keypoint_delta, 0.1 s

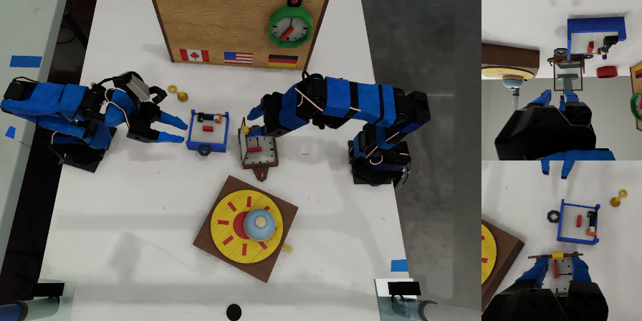R 25 489 267, -56 82 5, -3 -8 100, 26. L -118 501 262, 87 48 -11, 13 0 99, 19. Camera 623, 0 93 37, 100 0 0

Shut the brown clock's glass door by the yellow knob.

R498506502497498495497497504 L500500500499500496501500504
